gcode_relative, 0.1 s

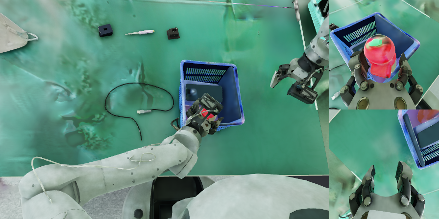R 405 -275 192, -30 17 -94, 50 86 0, 59. L 341 -39 131, 67 -58 -46, -64 -76 3, 87. Camera 151 195 853, 26 -10 -96, -3 -100 10

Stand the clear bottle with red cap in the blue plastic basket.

T1 G91 G1 X0.0 Y0.0 Z0.0 A0.0 B0.0 C0.0 S59.8
T2 G91 G1 X-7.0 Y6.3 Z4.6
